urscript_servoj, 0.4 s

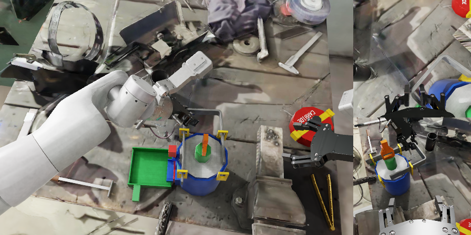R joints 65 56 -41 -98 44 52 63, 466 -114 272, 25 78 -57, 95 -31 0, 71. L joints -107 44 104 -88 -105 52 4, 556 124 170, 44 -36 -82, -63 -77 0, 18. Camera 169 87 879, 46 7 -89, 16 -99 0
servoj([1.1313, 0.9760, -0.7081, -1.7039, 0.7640, 0.9058, 1.0910]) # right
rq_move(0) # right
servoj([-1.8627, 0.7604, 1.8200, -1.5362, -1.8376, 0.9152, 0.0633]) # left
rq_move(190) # left

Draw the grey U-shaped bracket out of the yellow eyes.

servoj([-1.8559, 0.6951, 1.8292, -1.4124, -1.7718, 0.9173, -0.0361]) # left
rq_move(255) # left
